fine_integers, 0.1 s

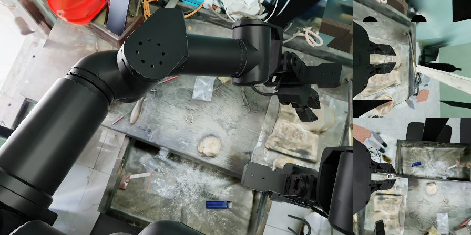R 264 -169 84, 1 0 -100, 98 18 1, 21. L 501 -203 58, 8 -66 -75, -99 -11 -1, 27. Camera 158 56 828, 21 10 -97, 43 -90 0
26382,-16919,8442,20137,24065,78,2107,50095,-20268,5822,19134,-17082,7333,2671

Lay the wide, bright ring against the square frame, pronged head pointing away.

26382,-16919,8442,20131,24060,94,1052,50004,-20480,5593,19126,-17051,7337,1668
